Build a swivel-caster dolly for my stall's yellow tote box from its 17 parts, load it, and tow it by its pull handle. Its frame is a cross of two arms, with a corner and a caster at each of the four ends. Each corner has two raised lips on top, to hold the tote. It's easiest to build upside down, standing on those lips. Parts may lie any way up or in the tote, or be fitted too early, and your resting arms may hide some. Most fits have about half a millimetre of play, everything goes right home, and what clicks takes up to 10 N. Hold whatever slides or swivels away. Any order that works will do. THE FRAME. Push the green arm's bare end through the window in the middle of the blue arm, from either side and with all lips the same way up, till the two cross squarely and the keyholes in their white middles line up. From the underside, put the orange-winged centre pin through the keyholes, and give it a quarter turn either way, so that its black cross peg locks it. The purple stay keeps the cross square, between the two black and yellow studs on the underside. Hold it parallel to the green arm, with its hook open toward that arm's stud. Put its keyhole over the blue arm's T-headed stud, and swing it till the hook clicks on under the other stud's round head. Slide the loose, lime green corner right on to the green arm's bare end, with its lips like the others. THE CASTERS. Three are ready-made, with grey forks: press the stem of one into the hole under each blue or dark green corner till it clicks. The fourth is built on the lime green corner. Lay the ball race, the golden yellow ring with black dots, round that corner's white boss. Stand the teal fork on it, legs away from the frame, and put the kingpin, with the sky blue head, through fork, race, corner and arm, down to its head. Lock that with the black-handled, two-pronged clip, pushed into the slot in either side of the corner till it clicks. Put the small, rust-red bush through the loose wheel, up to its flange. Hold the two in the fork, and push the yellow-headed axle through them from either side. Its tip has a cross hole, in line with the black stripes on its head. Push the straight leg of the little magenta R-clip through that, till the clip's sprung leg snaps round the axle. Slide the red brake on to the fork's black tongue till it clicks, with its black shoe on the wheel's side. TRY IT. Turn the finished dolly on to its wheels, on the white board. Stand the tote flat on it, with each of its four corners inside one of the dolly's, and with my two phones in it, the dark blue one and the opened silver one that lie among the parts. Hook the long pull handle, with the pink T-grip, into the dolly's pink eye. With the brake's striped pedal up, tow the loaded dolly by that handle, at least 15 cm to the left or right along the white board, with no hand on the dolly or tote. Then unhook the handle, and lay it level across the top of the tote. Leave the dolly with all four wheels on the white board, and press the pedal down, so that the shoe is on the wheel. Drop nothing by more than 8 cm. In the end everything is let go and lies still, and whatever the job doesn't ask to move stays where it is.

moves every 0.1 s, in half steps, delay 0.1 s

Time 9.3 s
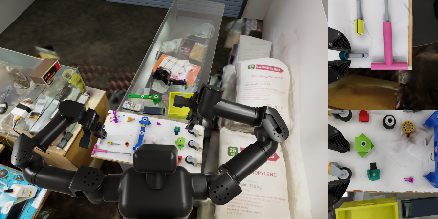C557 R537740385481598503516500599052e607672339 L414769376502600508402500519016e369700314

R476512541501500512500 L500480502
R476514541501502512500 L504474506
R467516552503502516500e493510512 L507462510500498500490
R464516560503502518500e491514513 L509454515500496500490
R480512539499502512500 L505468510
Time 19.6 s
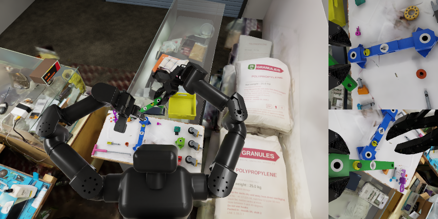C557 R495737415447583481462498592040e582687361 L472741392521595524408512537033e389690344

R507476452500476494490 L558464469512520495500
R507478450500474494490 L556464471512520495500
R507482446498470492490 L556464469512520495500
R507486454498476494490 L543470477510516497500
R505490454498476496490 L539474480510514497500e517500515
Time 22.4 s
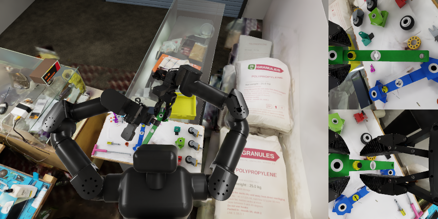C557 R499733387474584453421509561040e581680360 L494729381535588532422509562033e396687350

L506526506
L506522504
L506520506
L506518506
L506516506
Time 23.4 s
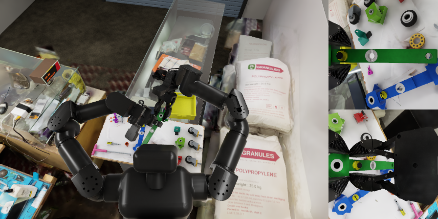C557 R499733387474584453421509561040e581680360 L497737383536588532422509562033e398692352

L500504502498500500467
L500504500498500500476
L500504498498500500476
L500504498498500500476
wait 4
R500500500500500500514
R500500500500500500512
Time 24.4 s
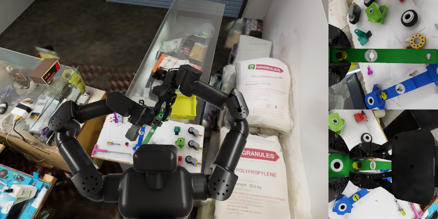C557 R499733387474584453421509561040e581680360 L497737384536588531422510562024e398693352

R500500500500500500510
R502502498 L500496502
L500496502
L500496502
L500496502
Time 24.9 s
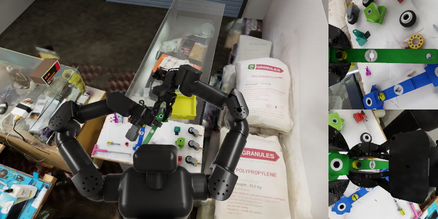C557 R499733387473584453421509561050e581679360 L497738384536588530422510562024e398693352

hold
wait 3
R504490506 L498504498
R507480512 L498508496
R501470512506500504500 L494516494
R494464506512498507500 L490520491500498500490
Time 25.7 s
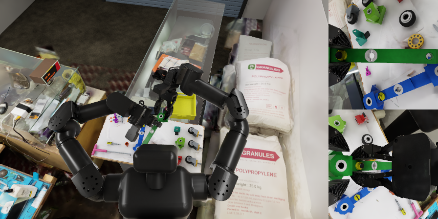C557 R500731388473585454421509561050e581679360 L497739383536588530422510562024e397693351

R496474500508498504500e505472490 L476520493492486500490
R498490500e498476494 L466518496486476497490
L460516500484470497490
L460516498482470497490
L460516500482470497490
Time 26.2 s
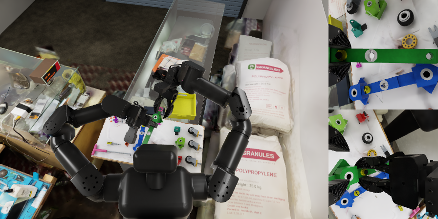C557 R500727388472586457421505561050e582674358 L490742383532590528413517546024e391696347

R496498500 L458516499484468497490
L458516499484468497490
Re496482496 L456516497484468497490
Re496480494 L456516499484466499490
R504502502 L456516499484466499490
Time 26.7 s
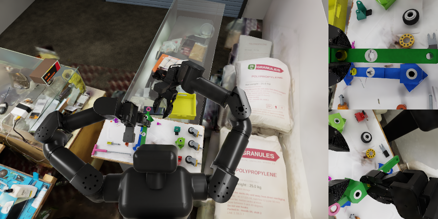C557 R499726388471585457421504561050e581673358 L479745383527593524404524515024e384697340

L456518499484466499490
L454520499484464499490
L456520497484464499490
L456520497484464499490
Re496482494 L456520499486464501490
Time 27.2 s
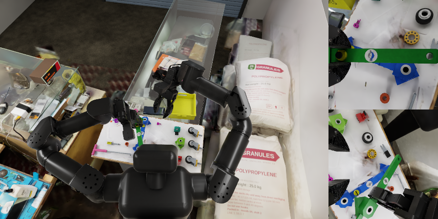C557 R500727388472586457421505561050e581672358 L467748384521596519405525480024e379698333

Re496482494 L454520499486464501490
R496496496508498502500 L456520497488464501490
R489490487514496507500 L456522499488464501490
R479482475523494511496 L458524497488464501490
R470480468531494514500 L456524497488464503490
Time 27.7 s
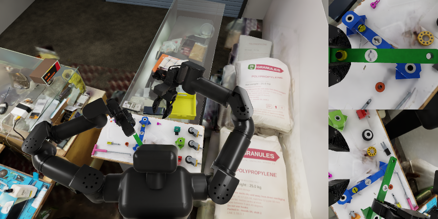C557 R497726387469588463420497560050e583669355 L455753384515598514418521447024e375699328

R470486462533492514493 L456524495488466503490
R470494460533490514495 L458522497490464503490
R470510460533490512494 L458522497490464503490
R470520458533490512500 L460524500492466504490
R471534456533490512500 L458524499492466504490
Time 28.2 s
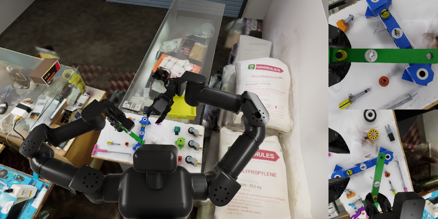C557 R489725380459591490419468549042e592664348 L444758385509599509440513421024e374700325

R473548456533492510500 L460524498492468504490
R477560457528492506500e512512497 L464520500494472504490
R479566457524492505500e504516506 L468520500494474506490
R482554463518494505500 L474516500496480504490
R488560465516494503500 L478514499496482502490
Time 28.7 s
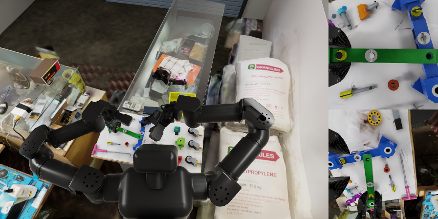C557 R480737372450585516420448531041e595666347 L435762385504600505464506407024e373701324

R484568469520494503500 L476514499496480504490
R486576461516494501500 L476516499496480504490
R496552468506496498500 L486512499498490502490
R500544474504496498500 L488510499498492502490e500488502
R495542484510498501500 L486510501498490502490e500486502
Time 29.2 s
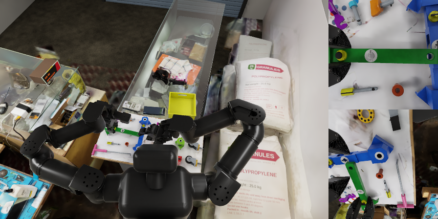C557 R476748369446579528422440519041e590667351 L431765385502600502476502403024e373701324

R499548476506496498500 L486506501500490504490
R501540480504496498500e477512519 L490506499500492502490
R503534486504500498500 L494506500
R503532484 L494504500498496502490
R503528484500498496500 L494506498
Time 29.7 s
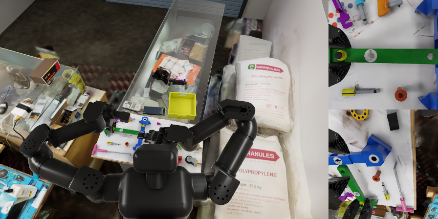C557 R474754366445577533423438514041e585670355 L429766385500600501482501402024e373699324

R503526488502498498500 L494504500500496502490
R503526488502498498500 L494504500
R507528486502498496500 L494504500500496500490
R507522490 L496504500e500486500
R509518490 L498504498e500486502
